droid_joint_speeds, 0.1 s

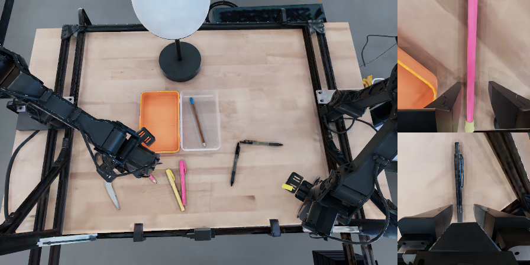R joints 61 105 60 -45 -11 8, -283 -334 27, -9 -15 -98, -59 -79 17, 31. L joints -29 103 57 -46 0 18, -140 211 25, 1 3 -100, -70 72 2, 26. Camera -306 12 809, 30 -2 -95, -3 -100 1

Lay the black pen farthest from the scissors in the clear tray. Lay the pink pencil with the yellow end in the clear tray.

[0.02, 0.07, 0.00, 0.04, 0.02, -0.03, 0.60, 0.04, 0.03, -0.02, 0.05, 0.00, 0.03, 0.68]
